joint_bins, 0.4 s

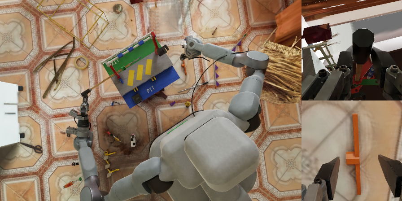R joints -33 41 -31 77 127 -36 54, 395 -333 76, -2 2 -100, -40 -92 -1, 51. L joints 55 -25 13 -72 -127 22 63, 508 338 415, 74 -65 20, -26 0 96, 22. Camera 223 91 1533, 4 -3 -100, -56 -83 0

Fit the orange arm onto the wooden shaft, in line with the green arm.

135 134 106 114 121 136 111 106 128 128 128 128 128 128 128 0
